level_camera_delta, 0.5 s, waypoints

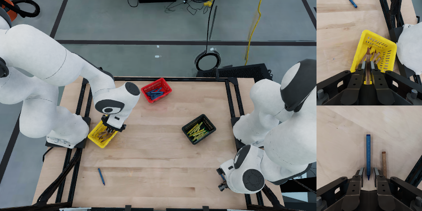R 334 994 56, 6 100 3, 89 -7 45, 18. L -255 913 306, -46 86 -22, -87 -38 31, 8. Camera 1016, -1 90 44, 100 1 0

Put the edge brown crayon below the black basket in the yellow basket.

R500500500500500500499 L459543509497505502495
